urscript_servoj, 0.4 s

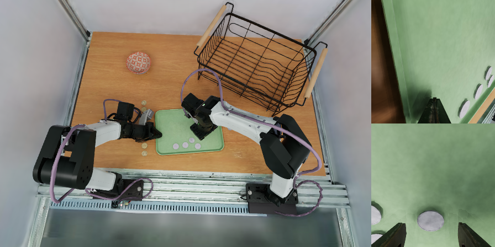R joints 49 116 80 -55 0 7, 240 -31 26, -2 -2 -100, 66 -75 0, 45. L joints -6 93 29 -12 46 -18, 224 156 14, 8 -73 -68, 6 -67 74, 0. Camera 16 48 823, 31 0 -95, 3 -100 1
servoj([0.8530, 2.0306, 1.3952, -0.9613, 0.0027, 0.1234]) # right
rq_move(131) # right
servoj([-0.1100, 1.6277, 0.4979, -0.2007, 0.8072, -0.3062]) # left
rq_move(255) # left

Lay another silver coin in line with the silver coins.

servoj([0.8491, 2.0462, 1.3686, -0.9129, 0.0032, 0.1356]) # right
rq_move(128) # right
servoj([-0.1138, 1.6385, 0.4941, -0.2139, 0.7651, -0.3109]) # left
